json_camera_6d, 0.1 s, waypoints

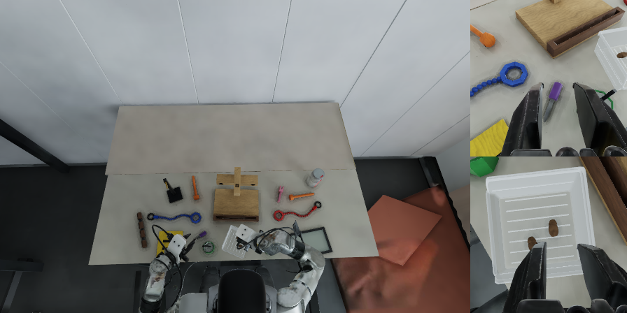R 41 329 999, -45 14 88, 48 -80 37, 25. L -165 313 953, 51 -36 78, 80 54 -27, 22. Camera 1104, 1 -44 -90
{"right": {"position": [0.041, 0.329, 0.999], "rotation": [-0.752, -0.589, -0.295, 0.478, -0.796, 0.371], "gripper": 0.025}, "left": {"position": [-0.165, 0.313, 0.953], "rotation": [0.323, -0.762, -0.561, 0.798, 0.538, -0.272], "gripper": 0.022}}

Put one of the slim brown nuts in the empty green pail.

{"right": {"position": [0.037, 0.332, 0.998], "rotation": [-0.745, -0.596, -0.300, 0.477, -0.790, 0.386], "gripper": 0.024}, "left": {"position": [-0.204, 0.320, 0.961], "rotation": [0.238, -0.824, -0.514, 0.905, 0.381, -0.191], "gripper": 0.022}}
